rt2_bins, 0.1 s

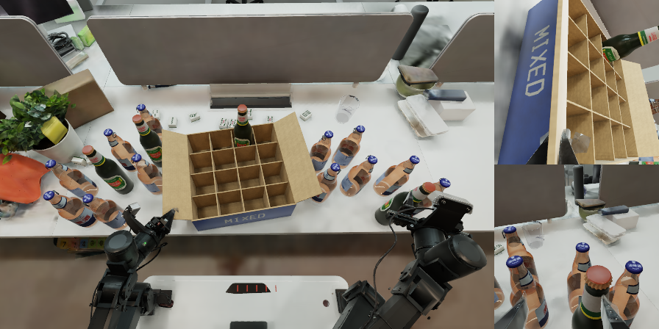R 225 -432 294, 92 -32 -23, -33 -95 1, 56. L 235 229 156, 84 -40 -37, 10 -56 82, 4. Camera -8 2 896, 48 0 -87, 0 -100 0

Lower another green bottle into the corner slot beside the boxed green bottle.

0 127 126 128 128 128 126 92 128 128 128 128 128 128 255
